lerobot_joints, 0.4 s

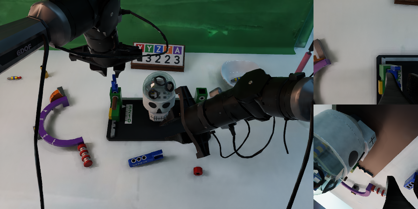R joints 28 109 -66 56 30 45, 359 -8 71, 24 58 -78, -81 -32 -49, 27. L joints -25 118 -105 12 60 -31, 473 127 141, 40 2 -92, 3 -100 0, 18. Camera 17 30 537, 67 -1 -75, 1 -100 3
{"right_j1.pos": 28.0, "right_j2.pos": 109.1, "right_j3.pos": -66.4, "right_j4.pos": 55.7, "right_j5.pos": 29.7, "right_j6.pos": 45.0, "right_grip.pos": 27, "left_j1.pos": -25.1, "left_j2.pos": 118.0, "left_j3.pos": -104.6, "left_j4.pos": 11.8, "left_j5.pos": 60.0, "left_j6.pos": -30.6, "left_grip.pos": 18}

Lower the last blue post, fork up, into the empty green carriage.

{"right_j1.pos": 23.3, "right_j2.pos": 114.3, "right_j3.pos": -72.4, "right_j4.pos": 53.5, "right_j5.pos": 46.9, "right_j6.pos": 54.9, "right_grip.pos": 28, "left_j1.pos": -25.1, "left_j2.pos": 118.0, "left_j3.pos": -104.6, "left_j4.pos": 11.8, "left_j5.pos": 60.0, "left_j6.pos": -30.6, "left_grip.pos": 18}
